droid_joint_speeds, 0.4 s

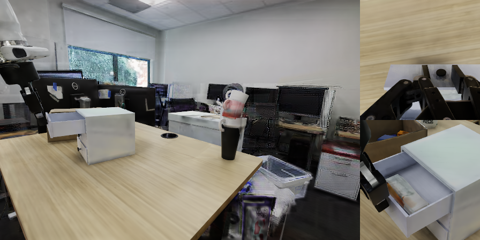R joints -2 -55 15 -169 9 129 20, 321 48 147, 24 -6 -97, 26 97 0, 35. Camera 145 -593 277, 80 57 -21, 59 -81 5

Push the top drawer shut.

[-0.14, 0.30, 0.04, 0.13, -0.06, 0.27, -0.02, 0.61]
